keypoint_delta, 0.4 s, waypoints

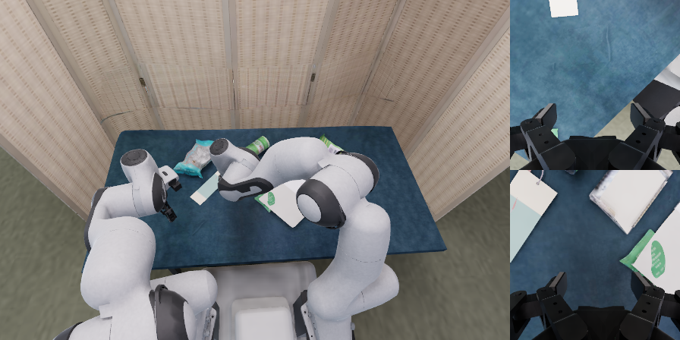R -53 1052 626, 17 98 11, 98 -17 -6, 74. L -316 937 449, 0 100 -1, 72 0 -69, 85. Camera 1165, 1 83 56, 100 -2 0

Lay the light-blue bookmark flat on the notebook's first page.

R454510549485497503486509453 L500500500503500497497500503
